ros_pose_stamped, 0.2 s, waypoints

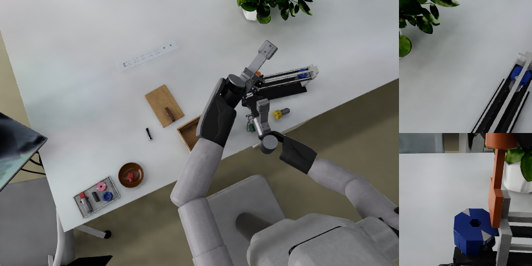R 580 -191 90, 98 -15 -13, -15 -99 0, 25. L 579 -207 219, 28 -65 -70, -91 -41 1, 23. Camera 283 172 1120, 20 -9 -98, -41 -91 0
right_pose: {position: {x: 0.5797, y: -0.1906, z: 0.0903}, orientation: {x: 0.751, y: -0.056, z: 0.656, w: 0.051}}
right_gripper: {position: 0.0249}
left_pose: {position: {x: 0.5791, y: -0.2068, z: 0.2193}, orientation: {x: 0.775, y: -0.501, z: 0.321, w: 0.214}}
left_gripper: {position: 0.0231}

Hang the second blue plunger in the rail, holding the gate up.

right_pose: {position: {x: 0.5788, y: -0.2004, z: 0.0903}, orientation: {x: 0.750, y: -0.067, z: 0.656, w: 0.061}}
right_gripper: {position: 0.0120}
left_pose: {position: {x: 0.5856, y: -0.2002, z: 0.2182}, orientation: {x: 0.780, y: -0.496, z: 0.323, w: 0.204}}
left_gripper: {position: 0.0099}
